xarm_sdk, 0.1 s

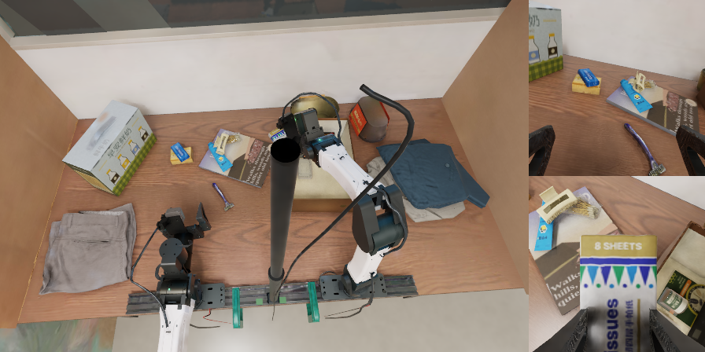R 447 -74 192, 56 36 -74, 53 -85 -1, 42. L 239 250 173, 99 1 -16, 4 -98 19, 94. Camera -104 18 1007, 47 -2 -88, -6 -100 -2
right.set_servo_cartesian([446.9, -73.9, 192.2, -179.4, -42.0, 31.7])
right.set_gripper_position(381)
left.set_servo_cartesian([238.9, 249.9, 172.6, 129.3, -75.7, 52.3])
left.set_gripper_position(850)

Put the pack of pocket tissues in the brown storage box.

right.set_servo_cartesian([432.4, -112.7, 191.8, -175.6, -42.0, 19.3])
right.set_gripper_position(345)
